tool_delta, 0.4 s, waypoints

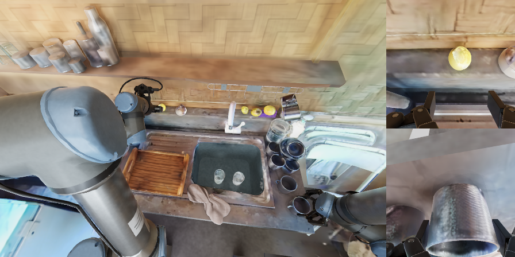R 440 839 149, -59 79 18, -31 -1 -95, 72. L -242 669 602, 6 81 59, 99 0 -10, 63. Camera 1055, -4 82 58, 100 4 0

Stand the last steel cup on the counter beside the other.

R502500501501499500459 L500500500500500500501
